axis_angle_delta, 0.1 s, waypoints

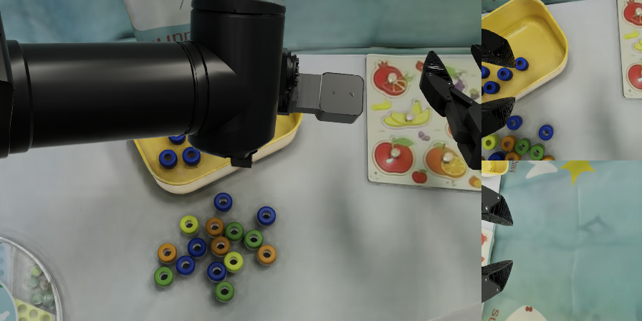R 511 -206 226, 94 7 -34, 8 -100 0, 49. L 477 52 96, 13 -4 -99, -98 17 -14, 42. Camera 141 85 859, 37 -3 -93, -8 -100 0

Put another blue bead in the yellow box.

right position: 0.0 0.0 0.0; rotation: -0.05 0.88 0.47 0.1; gripper: 5.0
left position: -1.3 -0.8 -0.7; rotation: -0.55 0.12 0.83 6.5; gripper: 4.3
